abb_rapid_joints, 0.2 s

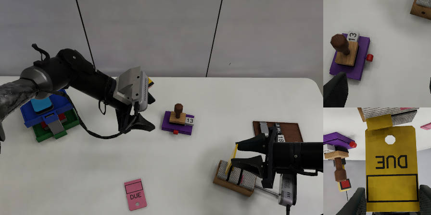R joints -13 99 -32 81 63 40, 273 -172 118, 27 84 -47, -91 39 16, 45. L joints -16 113 -82 -51 60 99, 369 42 164, -1 -70 -71, -100 1 0, 74. Camera -2 20 688, 59 -1 -80, -2 -100 0
T_ROB_R: MoveAbsJ [-12.6,98.6,-31.6,81.2,62.7,39.5], vmax, fine, tool0;
T_ROB_R: g_MoveTo 45.2;
T_ROB_L: MoveAbsJ [-15.7,112.6,-81.6,-51.2,60.3,99.2], vmax, fine, tool0;
T_ROB_L: g_MoveTo 74.0;

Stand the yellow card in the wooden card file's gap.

T_ROB_R: MoveAbsJ [-13.0,95.9,-30.7,78.6,60.6,42.5], vmax, fine, tool0;
T_ROB_R: g_MoveTo 40.5;
T_ROB_L: g_MoveTo 74.5;
